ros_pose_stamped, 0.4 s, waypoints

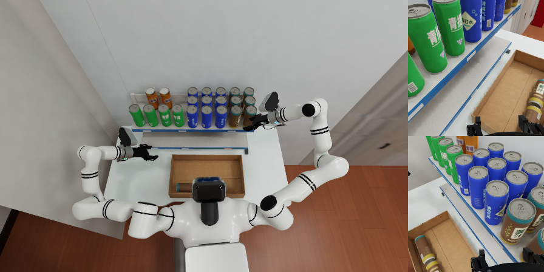R 417 -216 466, 34 50 -79, 81 -59 -2, 62. L 347 270 347, 36 -57 -74, -85 -53 0, 61. Camera -150 29 1319, 51 -2 -86, -5 -100 0
right_pose: {position: {x: 0.4173, y: -0.2164, z: 0.4657}, orientation: {x: -0.845, y: -0.427, z: -0.283, w: 0.156}}
right_gripper: {position: 0.0616}
left_pose: {position: {x: 0.3475, y: 0.2695, z: 0.3466}, orientation: {x: 0.816, y: -0.453, z: 0.314, w: 0.173}}
left_gripper: {position: 0.0612}

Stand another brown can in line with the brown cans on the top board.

right_pose: {position: {x: 0.3532, y: -0.2709, z: 0.3821}, orientation: {x: -0.841, y: -0.416, z: -0.303, w: 0.167}}
right_gripper: {position: 0.0620}
left_pose: {position: {x: 0.3475, y: 0.2695, z: 0.3466}, orientation: {x: 0.816, y: -0.453, z: 0.315, w: 0.174}}
left_gripper: {position: 0.0620}
